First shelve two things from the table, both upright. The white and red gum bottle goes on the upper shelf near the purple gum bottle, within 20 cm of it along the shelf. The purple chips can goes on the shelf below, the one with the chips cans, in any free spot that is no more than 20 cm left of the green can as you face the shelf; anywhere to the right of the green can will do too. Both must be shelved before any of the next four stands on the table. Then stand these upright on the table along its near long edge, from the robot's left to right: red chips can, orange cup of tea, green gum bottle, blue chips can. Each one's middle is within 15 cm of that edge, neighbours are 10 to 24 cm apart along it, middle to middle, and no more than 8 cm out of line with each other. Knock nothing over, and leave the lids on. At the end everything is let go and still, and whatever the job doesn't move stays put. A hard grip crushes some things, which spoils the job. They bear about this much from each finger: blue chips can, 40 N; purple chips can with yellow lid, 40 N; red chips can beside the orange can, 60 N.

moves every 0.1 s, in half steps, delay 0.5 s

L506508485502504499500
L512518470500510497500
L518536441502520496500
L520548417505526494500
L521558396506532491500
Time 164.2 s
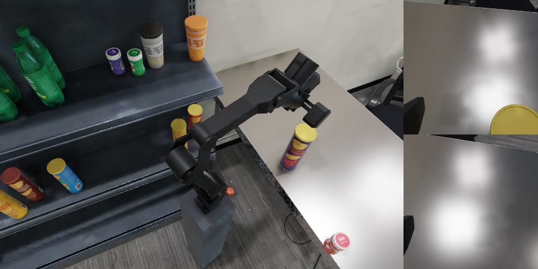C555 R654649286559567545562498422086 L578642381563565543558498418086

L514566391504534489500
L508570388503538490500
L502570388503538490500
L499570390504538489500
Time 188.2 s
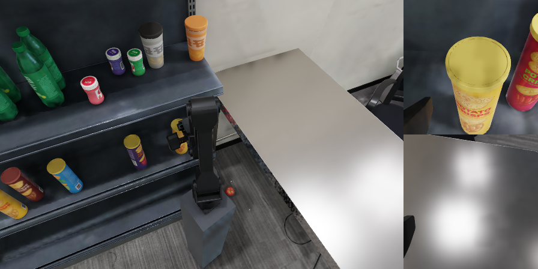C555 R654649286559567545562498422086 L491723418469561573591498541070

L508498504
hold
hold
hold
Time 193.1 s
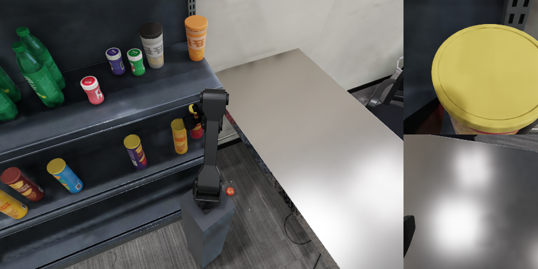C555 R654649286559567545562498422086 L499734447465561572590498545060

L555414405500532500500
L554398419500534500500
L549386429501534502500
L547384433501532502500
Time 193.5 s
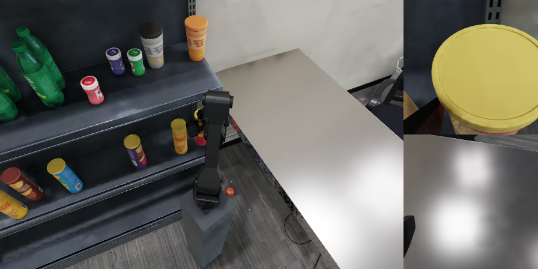C555 R654649286559567545562498422086 L506729431475561575594498533060

L543378437500532500500
L541378436500534500500
L545374448500536500500
L551372458500538500500
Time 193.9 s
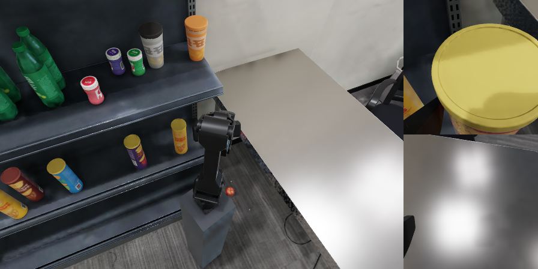C555 R654649286559567545562498422086 L517711412493561579599498511060

L559386485502536499500
L568400506502534499500
L582434538502532499500
L595458558500530500500
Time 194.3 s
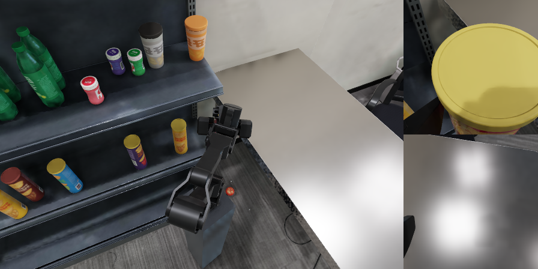C555 R654649286559567545562498422086 L525687399511561579599498488060

L603490575501526502500
L608504581503522500500
L591524566500516500500
L571532549500512500500
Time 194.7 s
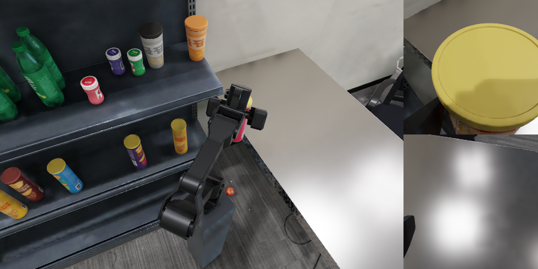C555 R654649286559567545562498422086 L538664398531560573593497463060

L541544527500508500500
L521550514
L506542505
L501532502
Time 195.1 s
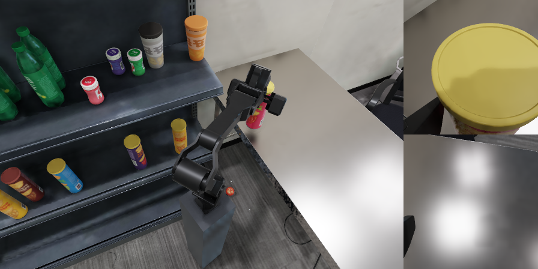C555 R654649286559567545562498422086 L558665412542560567586498448060

L500512500
hold
L500504500
hold
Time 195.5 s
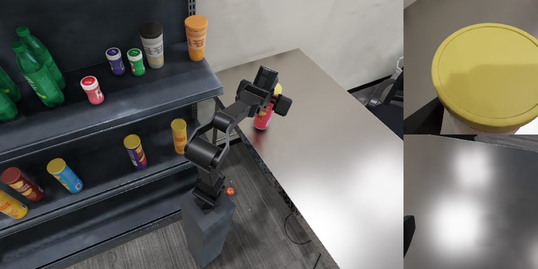C555 R654649286559567545562498422086 L564675416544561566584497446060

hold
hold
L500502500500500500520
L500500500500500500520
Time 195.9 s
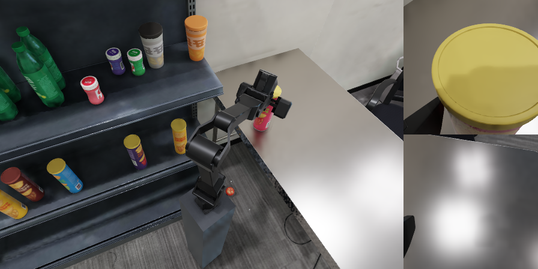C555 R654649286559567545562498422086 L564676416545560566584497445060

L489490483500500500513
L480474470
L461452446
L446438433502498499500
L423424448505488496500
L406418469509478496500
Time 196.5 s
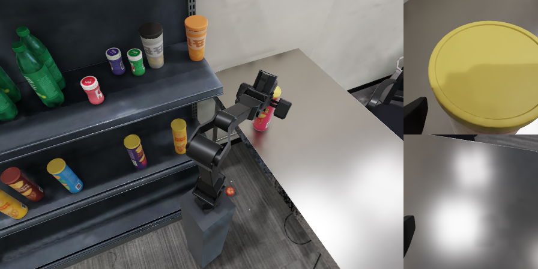C555 R654649286559567545562498422086 L563676415545561566584497445080

L393410499512468493500
L391406518515462493500
L391412548514460495500
L400416567514462495500
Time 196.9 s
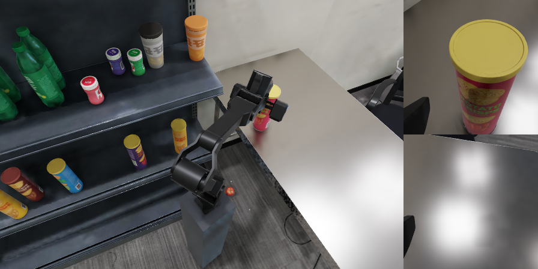C555 R654649286559567545562498422086 L555666405544560567585497447080

L398424581510462497500
L400428584509464498500
L397436576509466498506
L397440566510468500506
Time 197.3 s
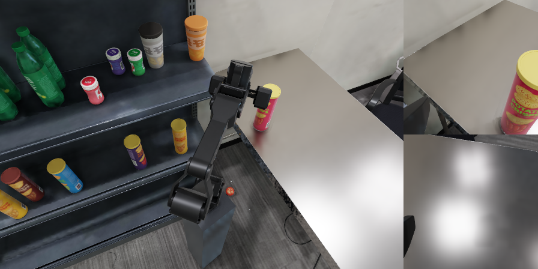C555 R654649286559567545562498422086 L532647408527551582595498470080

L421456545506476501500
L445468530504484499500
L474484512503494500500
L491494504
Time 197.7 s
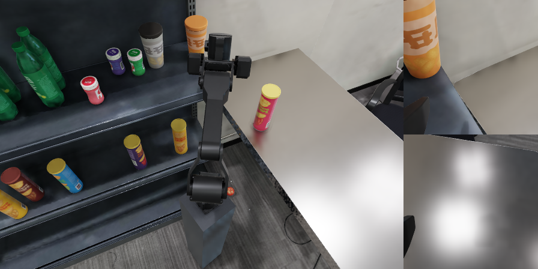C555 R654649286559567545562498422086 L512633424506545589600497495082

hold
hold
hold
L499510516
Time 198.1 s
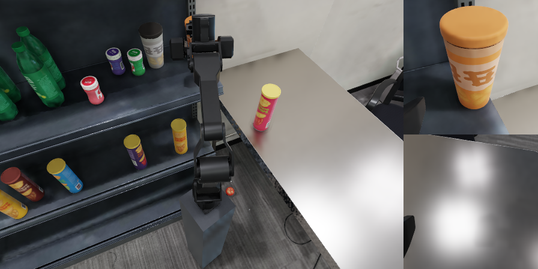C555 R654649286559567545562498422086 L500627432494543590600498508086

L499522531
L497536555502500499500
L495544572
L493544583
L493540583
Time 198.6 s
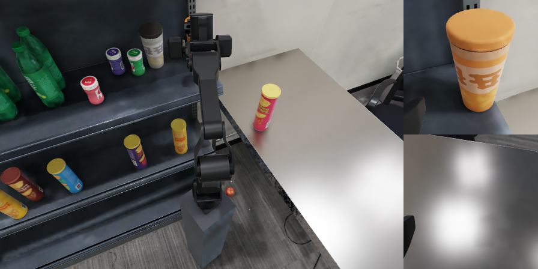C555 R654649286559567545562498422086 L500627432494542590600498507086

L495530572
L496524561
L498516547
L498512537
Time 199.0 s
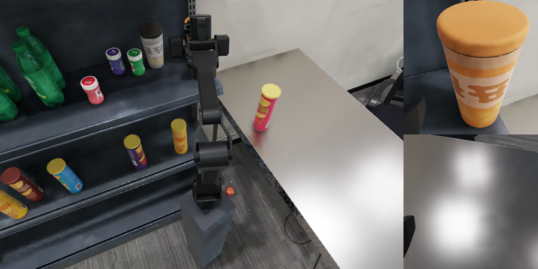C555 R654649286559567545562498422086 L499636446494543590600498507086

L499506521500498500494
L498500507500498500494
L500498500500500500489
L500498500502500499489
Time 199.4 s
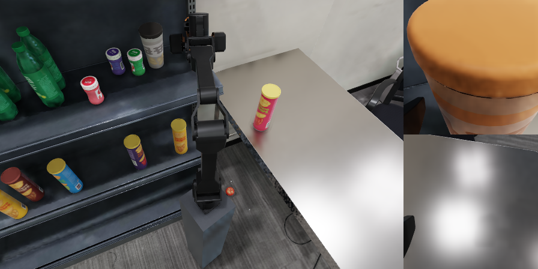C555 R654649286559567545562498422086 L498642459495543590600498507086

L500498500500500500489
L500498500500500500489
L498498501502500499494
L500500500500500500489
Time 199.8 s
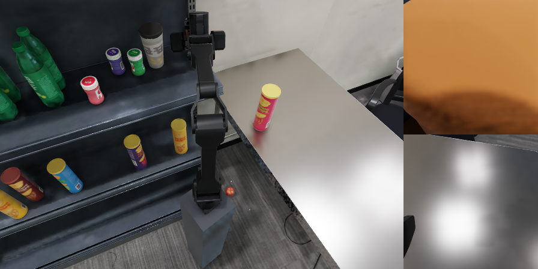C555 R654649286559567545562498422086 L498643461494543590600497508072

L500498500500500500494
L503498500500500500494
L500500500500500500494
L499502498500500500505
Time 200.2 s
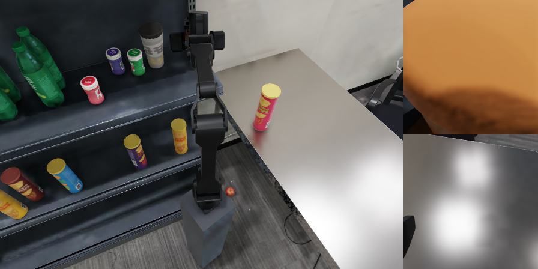C555 R654649286559567545562498422086 L498643461494543590600497508068

hold
hold
hold
L502480499
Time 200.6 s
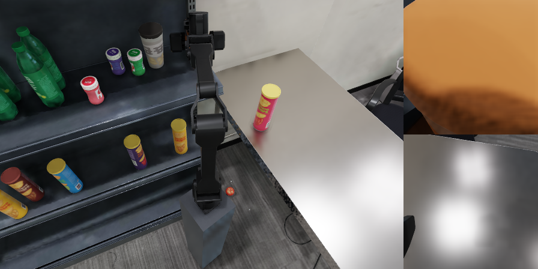C555 R654649286559567545562498422086 L498643461494543590600497508068

L503462498
L521458481500504500500
L537460466503508500500
L561470435503514500500
L580476414503518500500
L585478394500522500500
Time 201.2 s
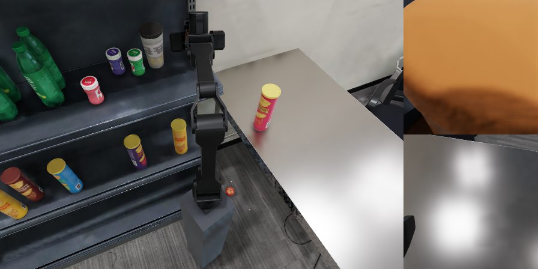C555 R654649286559567545562498422086 L498641461494545589600497508068

L583476388502524499500
L576480382503524500500
L573480378503524500500
L574502383500528500500
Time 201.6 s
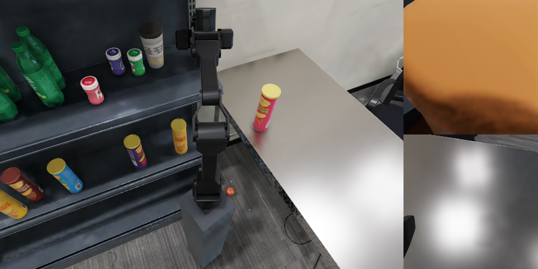C555 R654649286559567545562498422086 L509635449502544590600497499068

L579518386502532499500
L584550403501536502500
L585568414501538502500
L583582424502538499500
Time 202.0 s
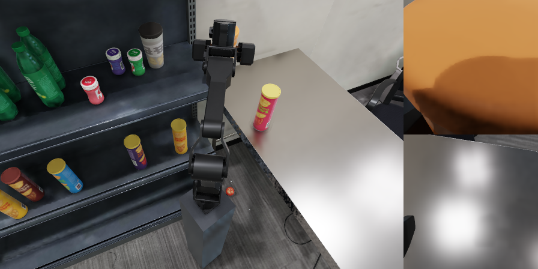C555 R654649286559567545562498422086 L525631426518543588598497482068

L582586427502536499500
L583592434502538499500
L579596439502538499500
L578600453502538499500
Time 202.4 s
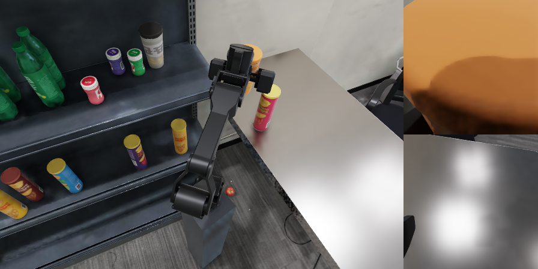C555 R654649286559567545562498422086 L540640405538544582591498459068

L584602461502540499500
L587604479502538499500
L590604489502538499500
L581600494502534499500
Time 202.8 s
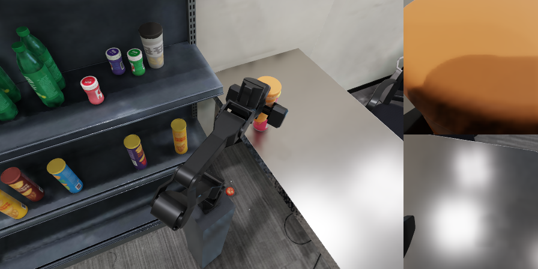C555 R654649286559567545562498422086 L556659391558543569578497437068

L571598494502528499500
L544582494502516499500
L519564498502506499500
L504542502
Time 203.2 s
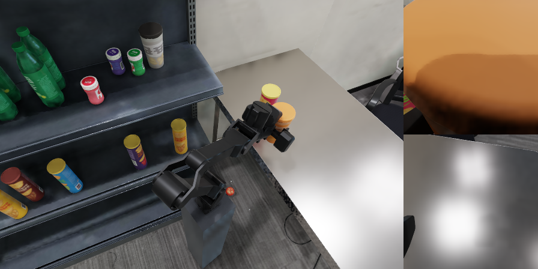C555 R654649286559567545562498422086 L570678386573544553560497420068

L500528503
L503512500
L500506500
L497504500
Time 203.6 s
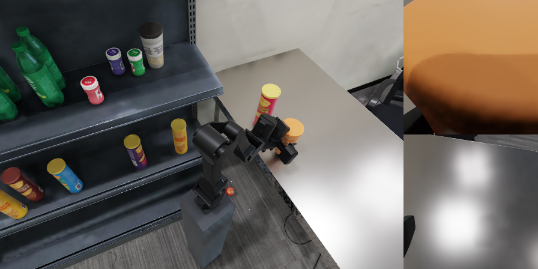C555 R654649286559567545562498422086 L581698385580543541547497412068

L499506498
L499504498
L497504500
L499504498
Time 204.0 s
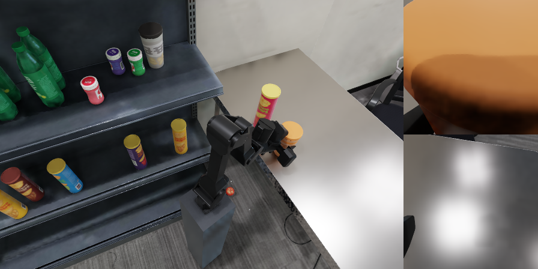C555 R654649286559567545562498422086 L581701385582541541546497411068

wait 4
L499502498500500500519
L499502498498500501519
L482494493498500501511
L469482486
L442472474
L426460463
L430444478500494503500
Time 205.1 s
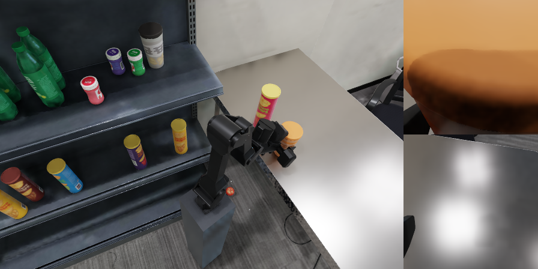C555 R654649286559567545562498422086 L581702384581543540546497411088

L445436494498492507500
L448414525493482510500
L444398545493474513500
L429396552493468510500
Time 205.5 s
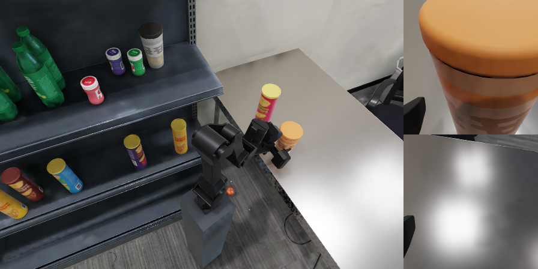C555 R654649286559567545562498422086 L571696380581542541547497412086

L414404556493462508500
L396422552496458505494
L386436545500454503494
L374444533501450502490
